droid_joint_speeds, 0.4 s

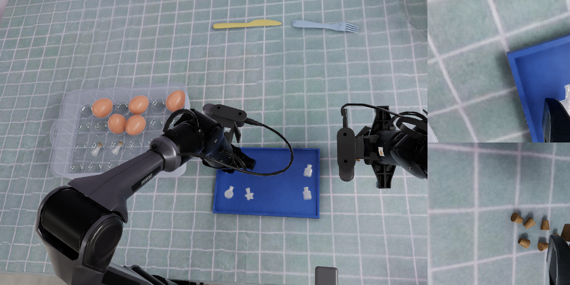R joints 36 89 -44 -11 20 -47, 290 -111 67, 39 19 -90, 92 0 40, 7. L joints -30 93 -52 9 46 -14, 274 172 32, 11 -3 -99, -33 -94 -1, 19. Camera -30 7 863, 38 21 -90, 6 -98 -21

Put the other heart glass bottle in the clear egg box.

[0.01, 0.00, 0.00, -0.04, 0.00, 0.05, 0.98, 0.00, 0.00, 0.00, 0.00, 0.00, 0.00, 0.84]
